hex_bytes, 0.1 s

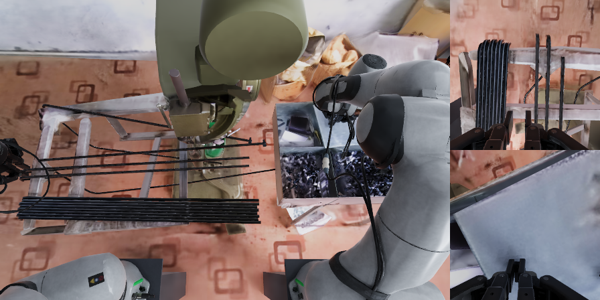R 424 992 528, 1 100 -2, 95 -1 -32, 10. L -588 786 259, 1 100 0, -6 0 100, 19. Camera 1130, 0 92 38, 100 0 0

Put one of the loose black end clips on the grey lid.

800800800800800800FFF800800800800800800CA9
